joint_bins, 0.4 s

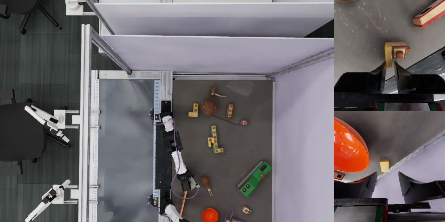R joints -27 115 91 -63 1 -69, 323 -510 63, 3 -4 -100, 68 -73 4, 68. L joints -74 119 88 -46 -7 -25, 127 -90 25, 18 -18 -97, -73 -68 0, 22. Camera 56 289 2009, -3 2 -100, 100 1 -3

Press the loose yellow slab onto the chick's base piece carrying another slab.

128 128 128 128 127 128 194 128 128 128 128 128 129 0
